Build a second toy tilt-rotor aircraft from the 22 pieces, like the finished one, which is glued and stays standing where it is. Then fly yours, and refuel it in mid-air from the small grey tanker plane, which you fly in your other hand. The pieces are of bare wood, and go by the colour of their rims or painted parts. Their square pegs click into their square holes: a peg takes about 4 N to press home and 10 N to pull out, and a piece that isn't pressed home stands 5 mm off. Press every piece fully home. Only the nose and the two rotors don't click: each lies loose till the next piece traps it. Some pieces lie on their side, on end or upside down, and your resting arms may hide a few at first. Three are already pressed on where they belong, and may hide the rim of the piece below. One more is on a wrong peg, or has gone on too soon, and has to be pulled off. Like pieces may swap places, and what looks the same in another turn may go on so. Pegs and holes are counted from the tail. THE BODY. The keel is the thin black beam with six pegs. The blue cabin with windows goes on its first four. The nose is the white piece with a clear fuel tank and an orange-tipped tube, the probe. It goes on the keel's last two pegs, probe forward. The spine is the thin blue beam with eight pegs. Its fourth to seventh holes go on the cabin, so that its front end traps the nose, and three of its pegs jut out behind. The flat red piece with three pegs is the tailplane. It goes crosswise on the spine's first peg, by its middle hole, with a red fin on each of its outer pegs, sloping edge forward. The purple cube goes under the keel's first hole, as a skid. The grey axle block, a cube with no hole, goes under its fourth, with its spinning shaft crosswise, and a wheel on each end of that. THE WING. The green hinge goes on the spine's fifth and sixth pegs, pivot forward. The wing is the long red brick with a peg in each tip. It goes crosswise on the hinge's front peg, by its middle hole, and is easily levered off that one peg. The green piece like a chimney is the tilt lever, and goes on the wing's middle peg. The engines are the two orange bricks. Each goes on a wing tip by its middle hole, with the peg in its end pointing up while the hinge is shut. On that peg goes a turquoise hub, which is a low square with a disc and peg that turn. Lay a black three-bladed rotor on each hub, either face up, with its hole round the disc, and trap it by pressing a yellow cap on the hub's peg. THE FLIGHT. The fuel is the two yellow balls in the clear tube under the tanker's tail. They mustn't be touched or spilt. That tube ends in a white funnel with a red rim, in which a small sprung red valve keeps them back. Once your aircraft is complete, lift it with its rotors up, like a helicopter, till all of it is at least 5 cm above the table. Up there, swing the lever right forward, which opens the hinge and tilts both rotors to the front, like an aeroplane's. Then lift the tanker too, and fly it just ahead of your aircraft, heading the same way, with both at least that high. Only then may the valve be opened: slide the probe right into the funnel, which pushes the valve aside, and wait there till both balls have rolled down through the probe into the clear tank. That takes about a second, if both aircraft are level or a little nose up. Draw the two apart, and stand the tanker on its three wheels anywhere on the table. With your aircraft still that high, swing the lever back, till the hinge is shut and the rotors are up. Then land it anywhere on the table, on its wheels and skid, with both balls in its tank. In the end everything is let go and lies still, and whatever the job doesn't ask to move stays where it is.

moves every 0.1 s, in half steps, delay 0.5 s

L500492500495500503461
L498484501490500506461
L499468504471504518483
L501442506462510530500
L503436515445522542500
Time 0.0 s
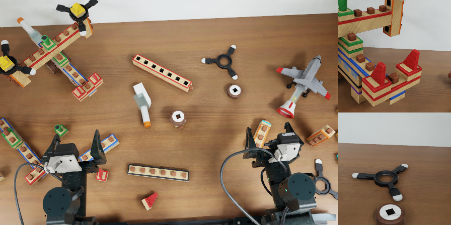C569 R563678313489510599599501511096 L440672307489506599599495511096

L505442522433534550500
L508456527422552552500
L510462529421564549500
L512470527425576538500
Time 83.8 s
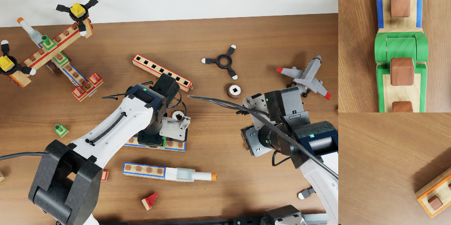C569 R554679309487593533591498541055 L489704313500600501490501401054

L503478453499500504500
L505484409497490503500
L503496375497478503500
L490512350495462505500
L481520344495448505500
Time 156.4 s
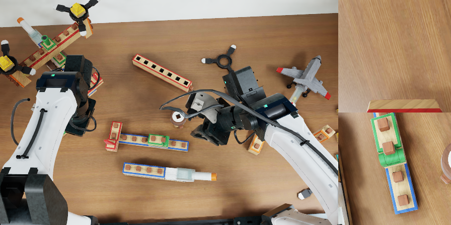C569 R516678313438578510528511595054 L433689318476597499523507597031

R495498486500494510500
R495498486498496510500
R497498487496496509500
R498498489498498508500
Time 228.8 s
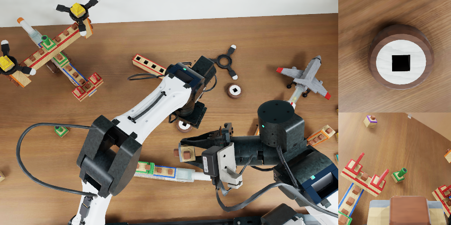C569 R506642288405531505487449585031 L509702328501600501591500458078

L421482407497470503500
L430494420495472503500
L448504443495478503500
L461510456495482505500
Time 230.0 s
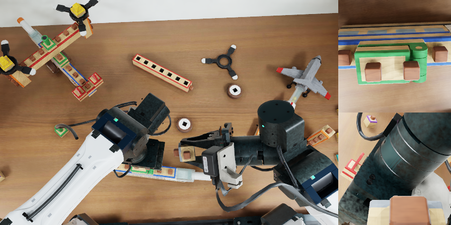C569 R506642288405531505487449585031 L481681293501600501599499487084

L495504497
L496502499
hold
hold
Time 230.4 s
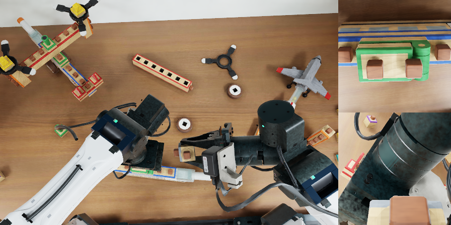C569 R506642288405531505487449585031 L480682292500600501599500488084

hold
hold
L497516495498500501500
L494532490495500503500
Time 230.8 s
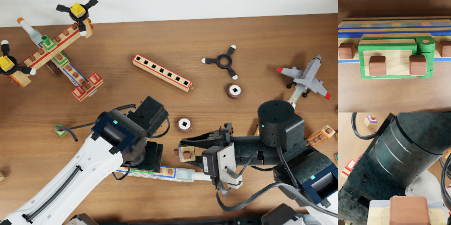C569 R506642288405531505487449585031 L480682292500600500599500489084

L491562486493500504500
L491582488493500504500
L494582492495500503500
L501572502
L506558508502500500500
L504554507
L503544503500502502500
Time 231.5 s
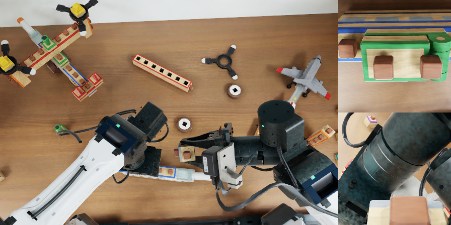C569 R506642288405531505487449585031 L478690289497600497599502489084

L503540503
L506526508500502500500
L509516512502502499500
L510510511
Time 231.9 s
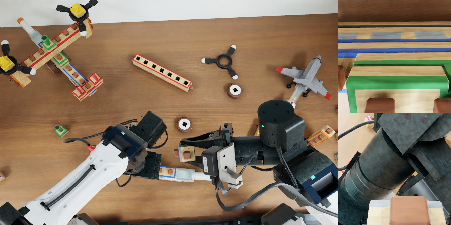C569 R506642288405531505487449585031 L478700289498600498599502489084

L505510505
L503510503
L503510503
L503510503
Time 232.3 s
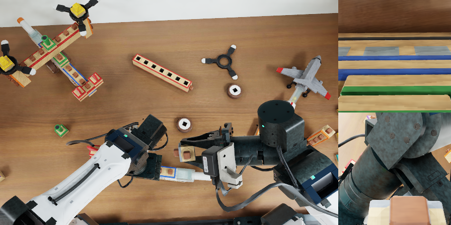C569 R506642288405531505487449585031 L479705291499600499599501489084

L503510503
L501508502
L502506500
hold
hold
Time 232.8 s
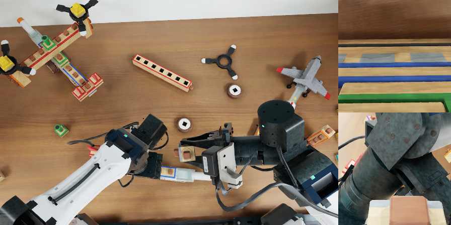C569 R506642288405531505487449585031 L479705291500600500599500489084

L502502500500502500460
L500502500500500500460
L496502499500500502460
L498500500500500502460
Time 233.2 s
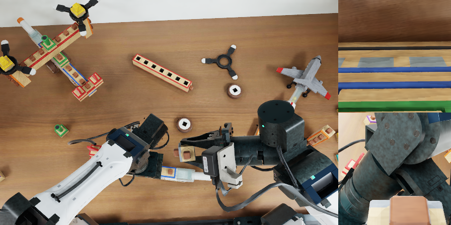C569 R506642288405531505487449585031 L479706291499600499599501489084

L498500500500500502460
hold
hold
hold
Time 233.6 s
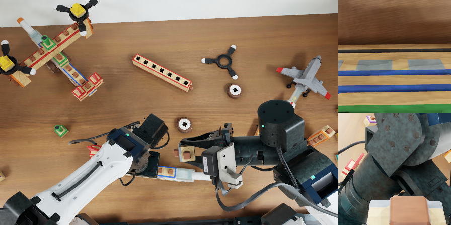C569 R506642288405531505487449585031 L480706291500600500599500489064

hold
L503486505502500499490
L509472512505500495490
L516434520510500492490
L524396530512500491490
L532358540520500484490
L535338545527500480490
L523328532527500480490
L515324524527498480490
L500336518527494480490
